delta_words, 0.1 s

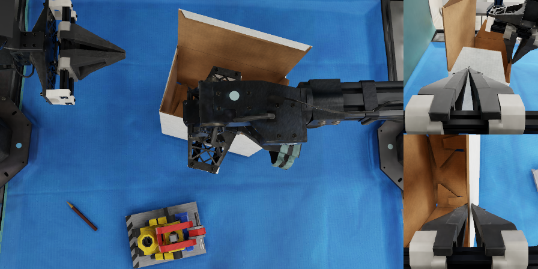R 34 584 135, 7 99 10, -24 12 -96, 3. L -118 507 231, 100 9 4, 4 1 -100, 0. Camera 789, 2 98 20, 100 -2 0

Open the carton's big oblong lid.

R left 15 down 2 near 4 tipnear 2 ccw 2 tipright 2 close 3
